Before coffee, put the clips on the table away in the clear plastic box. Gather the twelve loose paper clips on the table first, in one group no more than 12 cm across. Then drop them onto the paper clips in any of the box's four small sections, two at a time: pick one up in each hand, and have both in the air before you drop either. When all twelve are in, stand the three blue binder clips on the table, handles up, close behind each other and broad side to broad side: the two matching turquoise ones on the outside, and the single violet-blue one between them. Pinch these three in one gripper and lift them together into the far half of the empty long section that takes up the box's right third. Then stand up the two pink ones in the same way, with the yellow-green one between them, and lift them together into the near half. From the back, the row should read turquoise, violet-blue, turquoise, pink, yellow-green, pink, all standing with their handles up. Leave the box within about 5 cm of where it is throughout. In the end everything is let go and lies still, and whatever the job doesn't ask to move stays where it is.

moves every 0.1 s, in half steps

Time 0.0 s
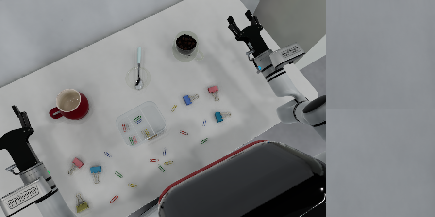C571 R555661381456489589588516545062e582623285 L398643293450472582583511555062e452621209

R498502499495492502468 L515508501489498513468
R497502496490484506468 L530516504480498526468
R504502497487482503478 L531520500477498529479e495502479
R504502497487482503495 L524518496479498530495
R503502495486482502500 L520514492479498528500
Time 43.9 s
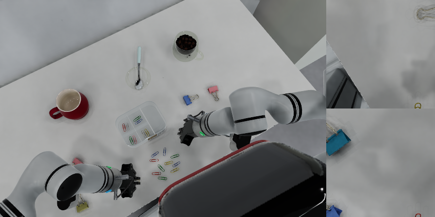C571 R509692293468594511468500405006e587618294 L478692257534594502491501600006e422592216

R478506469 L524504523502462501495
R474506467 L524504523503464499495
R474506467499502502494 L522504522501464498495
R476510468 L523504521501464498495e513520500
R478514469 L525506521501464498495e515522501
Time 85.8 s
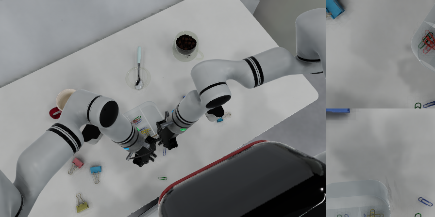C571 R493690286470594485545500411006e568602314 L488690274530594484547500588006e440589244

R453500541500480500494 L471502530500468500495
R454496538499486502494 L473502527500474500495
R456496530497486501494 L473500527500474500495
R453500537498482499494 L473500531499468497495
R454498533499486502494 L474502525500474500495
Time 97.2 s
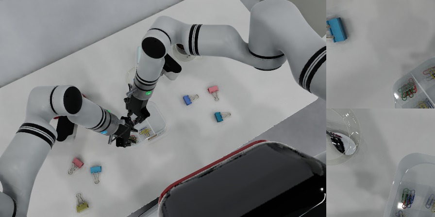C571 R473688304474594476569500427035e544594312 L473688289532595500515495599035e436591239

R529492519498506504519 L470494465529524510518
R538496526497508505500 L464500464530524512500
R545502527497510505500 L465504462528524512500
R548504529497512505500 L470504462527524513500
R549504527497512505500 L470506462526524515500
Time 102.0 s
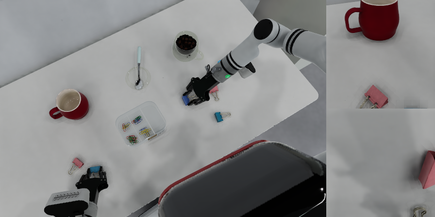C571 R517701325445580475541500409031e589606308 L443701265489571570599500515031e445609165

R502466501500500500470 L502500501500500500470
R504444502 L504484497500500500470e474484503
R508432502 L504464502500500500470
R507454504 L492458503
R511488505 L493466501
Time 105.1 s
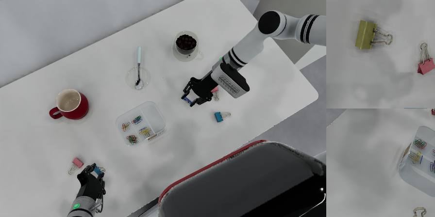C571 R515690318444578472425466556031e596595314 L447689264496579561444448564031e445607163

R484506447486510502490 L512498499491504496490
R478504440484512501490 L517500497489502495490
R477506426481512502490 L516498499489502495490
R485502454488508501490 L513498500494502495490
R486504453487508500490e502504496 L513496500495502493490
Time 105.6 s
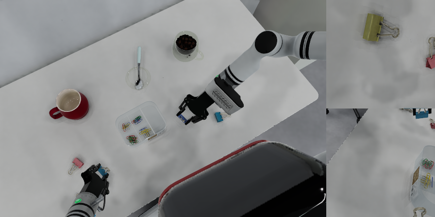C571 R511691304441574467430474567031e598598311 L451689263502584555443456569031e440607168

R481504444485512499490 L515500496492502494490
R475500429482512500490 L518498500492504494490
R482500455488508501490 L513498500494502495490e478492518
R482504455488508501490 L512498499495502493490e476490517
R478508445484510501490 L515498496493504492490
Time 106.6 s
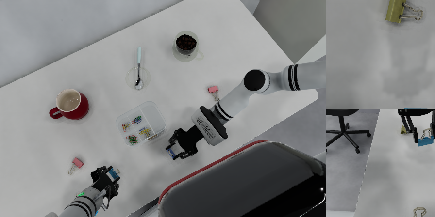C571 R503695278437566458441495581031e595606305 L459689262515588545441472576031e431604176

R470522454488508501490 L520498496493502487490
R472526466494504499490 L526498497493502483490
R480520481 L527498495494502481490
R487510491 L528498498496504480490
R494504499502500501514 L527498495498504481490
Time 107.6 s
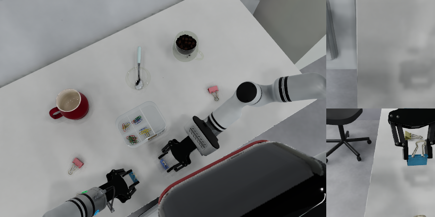C571 R498696270436563456444501583041e592611302 L475688259548580537444496583031e424597182

R514476516 L515500496500498487490
R511482514 L510500498500498491490
R508480511 L509500500503500495490
R508480511 L506500501503500495490
R507484513 L506500501
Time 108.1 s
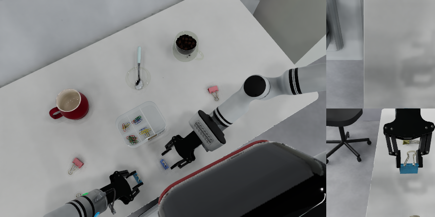C571 R500691272436563456444500583041e596606305 L477688258553576537444498583031e425598181

R506486510 L504500502500498496490
R504488509 L504500500
R505488507 L503500499500500496490
R505488507 L504500500
R504492506
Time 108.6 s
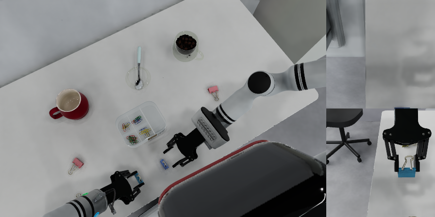C571 R502688273436563456444500583041e597604307 L478688258556574537445500583031e425599181

R502496505
R500498504
R500500504
R500500504
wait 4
R521502517501504498500 L524512514501500498490
R542504532502508496500 L546524529
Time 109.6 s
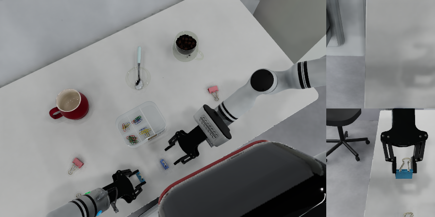C571 R504688276435564458445499584041e599602307 L481690260556574538444500583031e427601182

R539506524500506496500 L542516523
R542506523499506497500 L537520525
R551504532499508497500 L539534524
R560510537498510495500 L547532528
R560508537500508496500 L534524521
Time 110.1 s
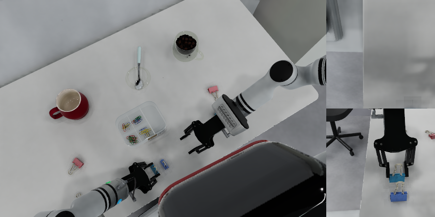C571 R515689284434565462450499587041e608599303 L490697266556574538444500583031e431608189

R562508537500510496500 L524522514
R559508534500510496500 L518520509
R559508534497510496500 L514510507
R560508537497510496500 L509504504
R557508533500510496500 L505504503
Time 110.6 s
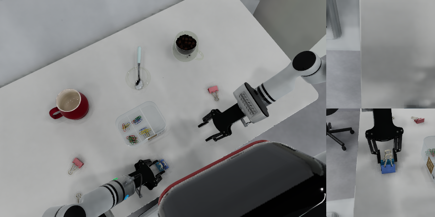C571 R529690294433567468457500590041e614597299 L493700267556574538444500583031e434611192

R555506532499508497500 L504502502500502500514
R560506537499508497500 L502500501500502500512
R556506535499510497500 L503500499500500500510
R555504532499510497500 L501496498
R558506536499510497500 L501494498
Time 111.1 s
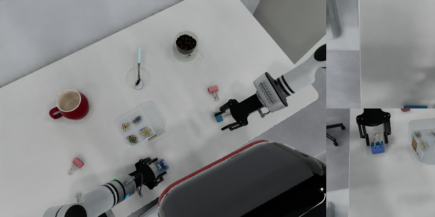C571 R543692303433569473463500593041e618595296 L493700268556574538444500583042e434611192

R555506534499508497500 L497494496
R552506530499508497500 L492484494
R546504529500508500500 L488476492
R541504525500508500500 L486476493
R526502515 L488484492e481482497
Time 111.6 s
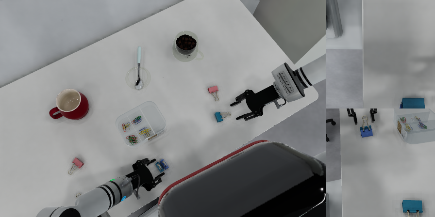C571 R556693312432570478469499595041e618595295 L492695266556574538444500583042e431608190

R516500508498504499500 L490482493e481480497
R510500507 L489476495
R508500506 L490476497
R508500506 L490482497
R503498504 L493486496
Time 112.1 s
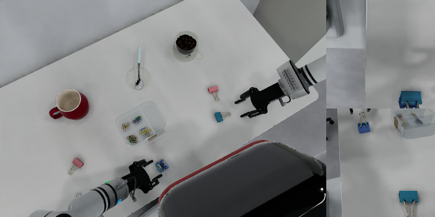C571 R559693314433571479470500595041e617596296 L490691265556574538444501583042e428605189

R503500504499502502500 L495486497
R503500504 L495486497
R504500502 L492486498
R502500501 L494490499
L496494498
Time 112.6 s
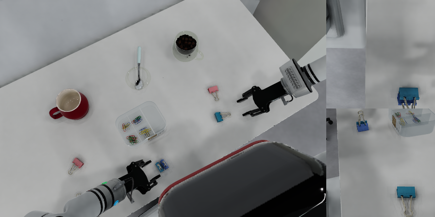C571 R561694315432571480471500596041e617596296 L489688265556574538444500583042e426603188

R496500498
R496500498
R496498498
R496498498
hold
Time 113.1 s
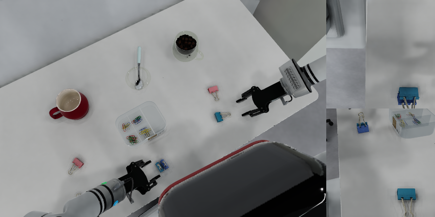C571 R560693315432570479471500596041e617596296 L489688264556574538444500583042e426602188

hold
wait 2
R472506493 L473502487488502505505
R445512484501502498500 L447504471477504511505
R459508484 L455502482484504510500
R463514484 L454504479482504509500
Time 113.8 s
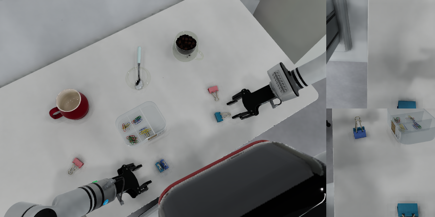C571 R552695313432571481473500596041e617597295 L482688260553580527446508584046e422598192

R450520484 L445506468474504512500
R445514481 L445504477479504512500
R468518488 L447504476479504512500
R486526493 L439506470475502514500
R489524495 L445504475479502512500
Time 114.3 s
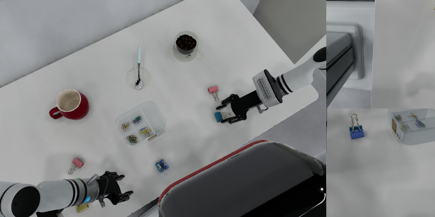C571 R545699310432571481473500596041e614600295 L469689253546588510446519582046e418592200

R491512496499498502460 L446504473479504512500e489472539
R496504496499498502460 L440504468475504514500e492470547
R497502496500500500469 L447502476479502514500
R497500496500500500469 L447502476478502513500
R501500498500498500469 L439506465475504514500
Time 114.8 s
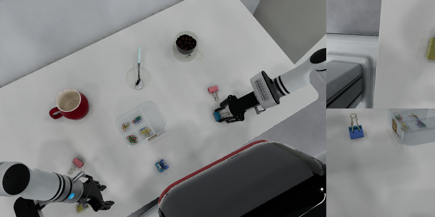C571 R543701310432570481472500596031e613602295 L456690246536593491446529579046e417586209

L450504475480504513500
R500488500 L454504475480502513500
R499476497 L454504475478502513500
R504474502 L454502475480504513500
R507486504 L473502487487502507500
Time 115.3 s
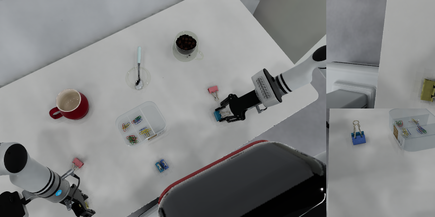C571 R543697310432570480472500596031e615599296 L442691239524593472444537574046e419585218

R505482503 L481502488491500504500
R504476500 L485502490493502505500
R506476501 L485502490493502505500
R505482503 L486502493496502504500
R504484502 L487502494496500504500
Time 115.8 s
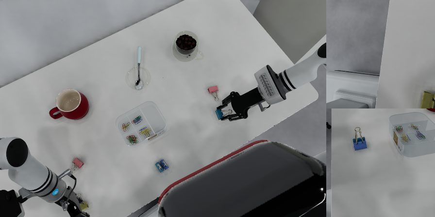C571 R543692309432570480471500596031e618595296 L439691237521592467443539572046e420585221

R504486502 L487502494
R504486502 L489502495496502503500
R503486504 L487502494494502504500
R503486504 L489502495
R503492504 L495502497490458520500
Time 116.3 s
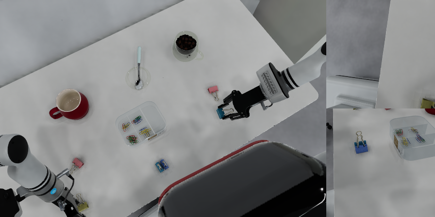C571 R543689309432570480471500596031e620592296 L437691236519591464437539567046e421586223

R503496504 L496502498482414536500
L498500499479404538500
L500500500479402538500
L501500498480402539500
L501502498480404539500
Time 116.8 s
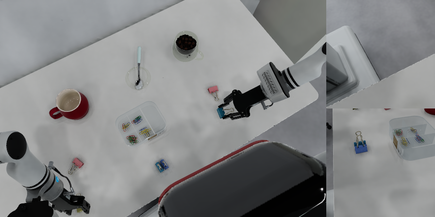C571 R543689310432571480471500596031e620592296 L436691236518591464403512481046e422586224

L498502499480404539500
L498502499480402539500
L500500500481402538500
L498500499481402538500
L497502496479400538500
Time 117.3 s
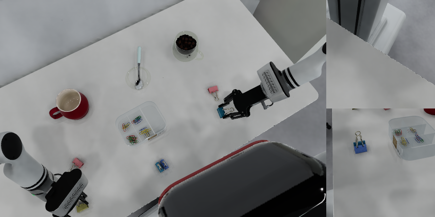C571 R544688310432571480472500596031e620592296 L437691236519591464460474412046e422586223

L497502496479402538500
L497502496480402539500
L497502496480402539500
L497502496480402539500
L497502496480402539500
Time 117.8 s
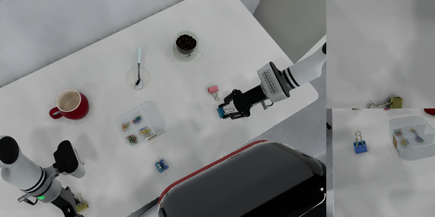C571 R544688310432570480472500596031e620592296 L437691236518591464548460422046e420585222

L499502497480404539500
L497502496480402539500
L498500499480404539500
L496500498480404539500
L497500501481404538500
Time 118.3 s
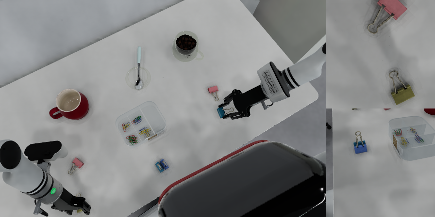C571 R544688310432570480472500596031e620592296 L437691235518591464598485513046e419583221

L497500501480404539500
L497500501488446523500
L499500502499490506500
hold
L496502498
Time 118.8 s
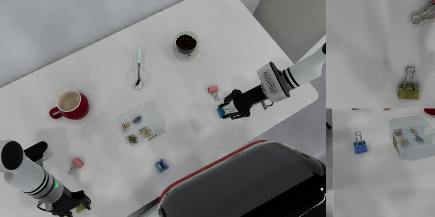C571 R544688310432570480472500596031e620592296 L437691236518592464590500544046e419582222

L495502497
L497502496
hold
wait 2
R500500500531468509490
R500500500563434518490
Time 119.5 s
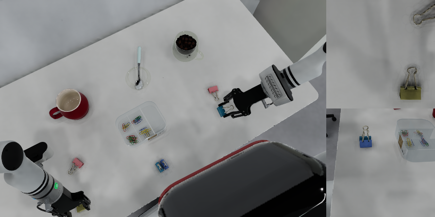C571 R544688311432571481456482588031e620592295 L437691236518592464590500544046e419582221

R499504493572424520490
R497504492572424522490
R497504492570424521490
R498502495571424520490
R498502495572424520490
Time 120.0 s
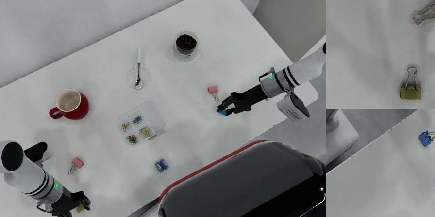C571 R544688311432571480426435519031e620595292 L437691236518592464590500544046e419582221

R498502495572424522490
R499504493572424522490
R498504495572424520490
R499504493571424520490
R496500494570424521490
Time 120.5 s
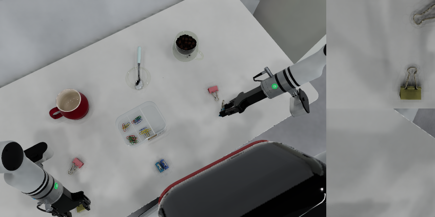C571 R544688310433571480468448421031e620599287 L437691236518592464590500544046e419582221

R498502495572424522490
R497502496572424522490
R477508475541450512490
R453510456514476503490
R454508462506486501490
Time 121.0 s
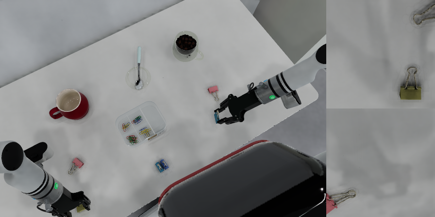C571 R540689306434572478514483402031e619602285 L437691236518592464590500544046e419582221

R456506467506486501490
R451508460506484501490
R437504451507480504490
R459502471506488501490
R459502471506488501490
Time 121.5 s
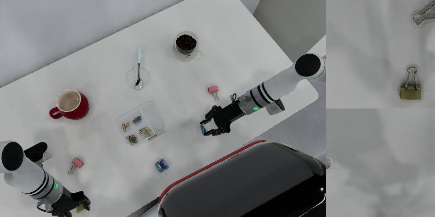C571 R528691296437573473527488404031e615605286 L437691235518592464590500544046e419582221

R453506461508482502490
R438502449509478504490
R457500470505488503490
R457504470505488503490
R450510462507482504490
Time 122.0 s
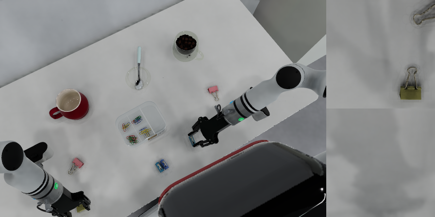C571 R518693286440574469540493408031e610609289 L437691235518592464590500544046e419582221

R436504450506478505490e457520523
R456502471505488503490e471510519
R456508471505486503490
R452520462507482504490
R443518458506482505490
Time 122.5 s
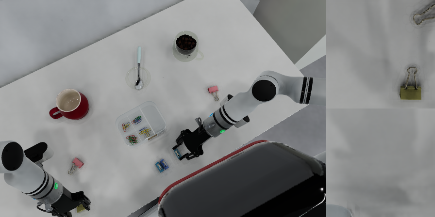C571 R508695278444574464551498414031e602613293 L437691235518592464590500544046e419582221

R453522468503490504490
R462526474
R475518483
R483508489
R495504497502498501514
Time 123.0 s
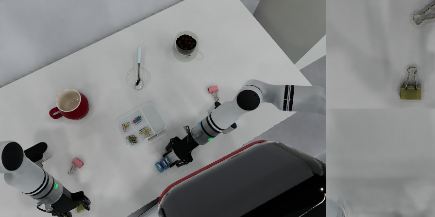C571 R500700273444574463555499416031e595617292 L437691235518592464590500544046e419582221

R499504497502498501511
R501504498501498498510
hold
hold
hold
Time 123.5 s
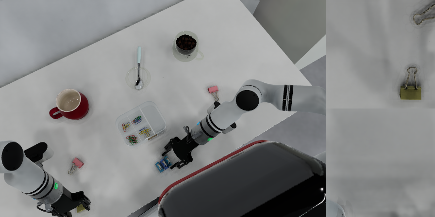C571 R500700273444574462556499417041e595617292 L437691235518592464590500544046e419582221

R500498500
R502492501
R510476507
R518462513
R524448519
R528438521
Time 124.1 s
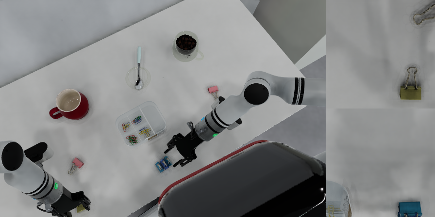C571 R503691274444574462556499417041e598613294 L437691235518592464590500544046e419582221

R519462516
R512492508
R504502500
hold
hold
R502496501510488498511
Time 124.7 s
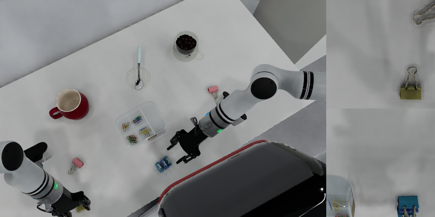C571 R505688275445575462557500418043e600611297 L437691235518592464590500544046e419582221

R502492501521476499511
R497486501525470499508
R500488500524468496500
R496490500524466496500
R494490499524466496500
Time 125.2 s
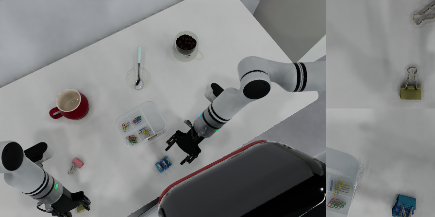C571 R505686275456582465574512434052e595608304 L437691235518592464590500544046e419582221

R491490496521466497500
R488490492520466496500
R487494494518466496500
R487494491518464496500
R488496492518464496500
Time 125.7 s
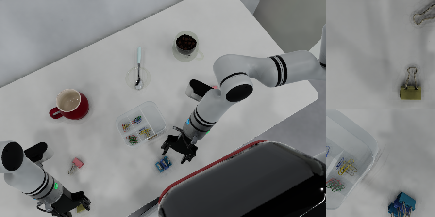C571 R504684273471590469592517465052e580605311 L437691235518592464590500544046e419582221

R487494489515464496500
R488496492513464496500
R489496490514462494500
R487498489513462493500
R487496487512462495500
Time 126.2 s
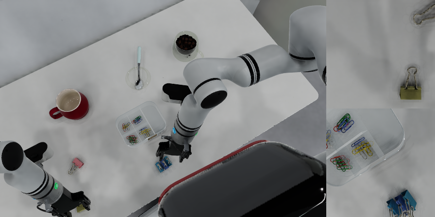C571 R502684272484595473599515495052e565601314 L437691235518592464590500544046e419582221

R488496487510464494500
R491498487508464493500
R490498488508462493500
R491496487506462492500
R489496486506462492500
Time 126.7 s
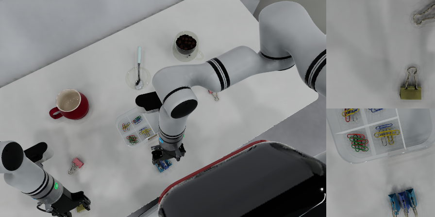C571 R500684270499598478594508532052e548596312 L437691235518592464590500544046e419582221

R491496487507462490500
R492496485505462489500
R491494487503464490500
R495496488501480494500
R497498492501494498500
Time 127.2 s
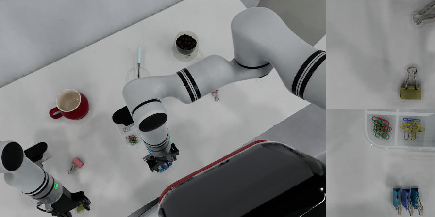C571 R498683269511598483583500555052e535593307 L437691235518592464590500544046e419582221

R500498496
hold
hold
R496514503
R491528509
R492536507
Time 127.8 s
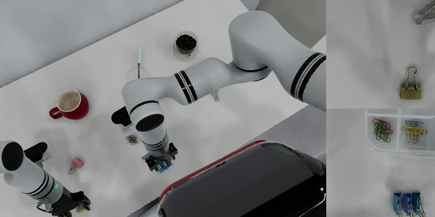C571 R497687270512598483583500556052e535594305 L437691235518592464590500544046e419582221

R498534499
R500530496
R499526497
R499518497e494494499
R501510498e494488504
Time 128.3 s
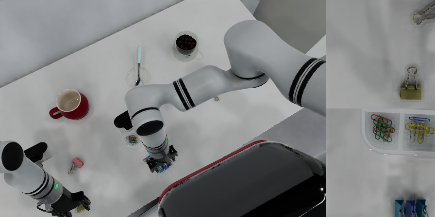C571 R498693269512598483583500556052e534596303 L437691235518592464590500544046e419582221

R495502502499500502460
R497500505500500500460
R498500504500502500460
R499500502500502500479
R499500502500500500484
